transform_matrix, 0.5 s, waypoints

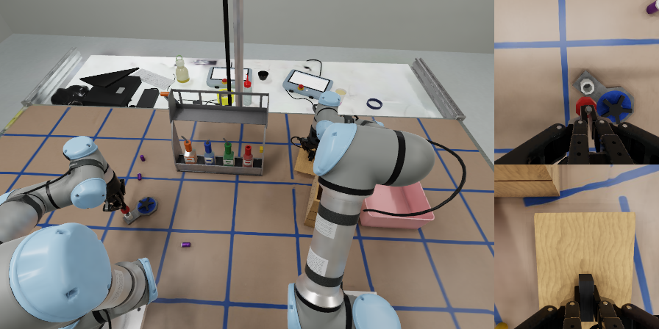R 682 -340 49, 0 1 -100, 27 96 0, 17. L 347 393 118, 0 0 -100, 100 -1 0, 7. Camera -110 -63 949, 63 1 -78, 4 -100 1
right matrix: -0.962 0.273 -0.002 0.682 0.273 0.962 0.006 -0.340 0.004 0.005 -1.000 0.049; gripper: 0.017
left matrix: 0.014 1.000 0.001 0.347 1.000 -0.014 -0.002 0.393 -0.002 0.001 -1.000 0.118; gripper: 0.007

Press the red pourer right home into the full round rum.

right matrix: -0.962 0.273 -0.001 0.682 0.273 0.962 0.006 -0.340 0.003 0.005 -1.000 0.049; gripper: 0.000
left matrix: 0.016 1.000 0.004 0.345 1.000 -0.016 0.000 0.390 0.000 0.004 -1.000 0.125; gripper: 0.000
